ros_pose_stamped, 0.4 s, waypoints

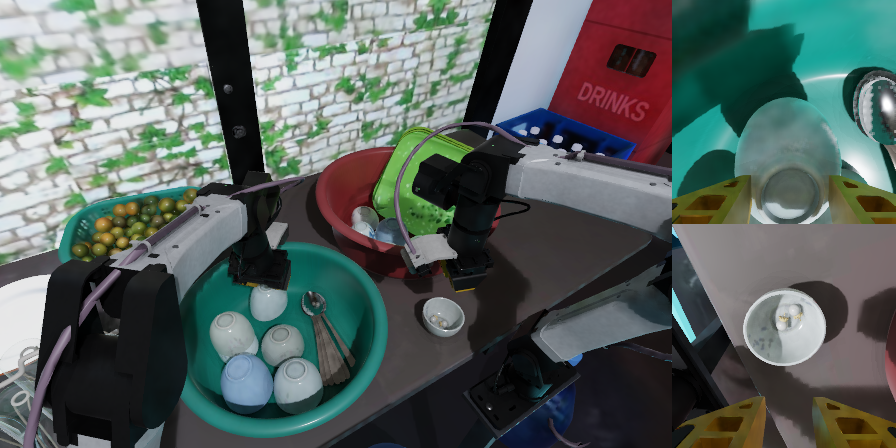R 172 -263 151, -1 0 -100, 95 -30 -1, 23. L 361 24 104, 18 -13 -98, -62 -78 -1, 37. Camera -87 117 651, 65 -36 -67, -48 -88 0
right_pose: {position: {x: 0.1716, y: -0.2635, z: 0.1510}, orientation: {x: -0.806, y: -0.592, z: 0.002, w: 0.003}}
right_gripper: {position: 0.0228}
left_pose: {position: {x: 0.3615, y: 0.0242, z: 0.1042}, orientation: {x: 0.939, y: -0.327, z: 0.106, w: 0.033}}
left_gripper: {position: 0.0372}

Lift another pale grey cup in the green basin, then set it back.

right_pose: {position: {x: 0.1711, y: -0.2632, z: 0.1505}, orientation: {x: -0.805, y: -0.593, z: 0.004, w: 0.004}}
right_gripper: {position: 0.0224}
left_pose: {position: {x: 0.3579, y: 0.0265, z: 0.0766}, orientation: {x: 0.940, y: -0.327, z: 0.092, w: 0.029}}
left_gripper: {position: 0.0000}
